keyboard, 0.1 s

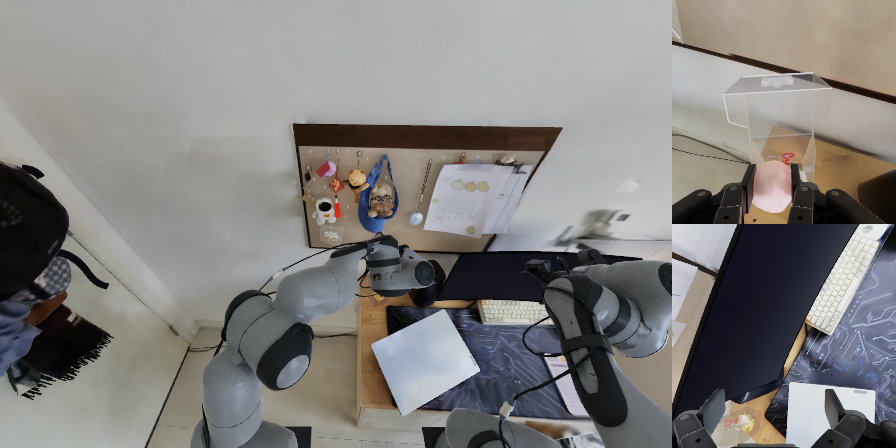R 571 704 416, -1 87 49, 42 45 -79, 89. L 177 909 609, -17 81 56, 96 2 27, 34. Camera 1153, -1 71 70, 100 2 0

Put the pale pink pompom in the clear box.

L> f3 w1 x34
